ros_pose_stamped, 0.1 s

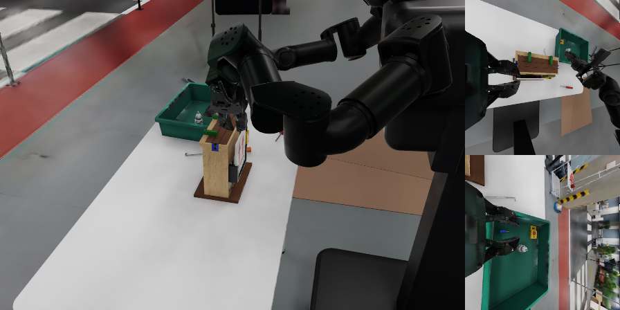R 607 -267 103, 77 0 -64, 1 -100 0, 29. L 412 89 253, 1 -50 -86, -100 -3 0, 11. Camera 152 1109 837, 21 -82 -54, -97 -25 0
right_pose: {position: {x: 0.6073, y: -0.2670, z: 0.1027}, orientation: {x: -0.905, y: -0.003, z: -0.425, w: 0.001}}
right_gripper: {position: 0.0292}
left_pose: {position: {x: 0.4125, y: 0.0886, z: 0.2528}, orientation: {x: 0.694, y: -0.672, z: 0.185, w: 0.183}}
left_gripper: {position: 0.0109}

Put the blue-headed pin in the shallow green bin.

right_pose: {position: {x: 0.6045, y: -0.2666, z: 0.1071}, orientation: {x: -0.905, y: -0.003, z: -0.425, w: 0.002}}
right_gripper: {position: 0.0343}
left_pose: {position: {x: 0.4105, y: 0.0926, z: 0.2547}, orientation: {x: 0.693, y: -0.672, z: 0.185, w: 0.184}}
left_gripper: {position: 0.0213}
